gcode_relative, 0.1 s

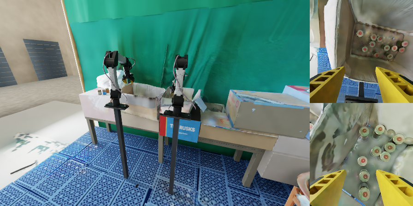R 394 -193 381, 42 28 -86, 49 -87 -4, 64. L 321 318 479, 27 4 -96, 14 -99 0, 64. Camera -818 -370 767, 88 30 -38, 32 -95 0

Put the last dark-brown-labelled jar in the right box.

T1 G91 G1 X0.0 Y2.5 Z17.8 A0.0 B0.3 C-0.3 S64.1
T2 G91 G1 X0.0 Y0.0 Z0.0 A0.0 B0.0 C0.0 S64.0
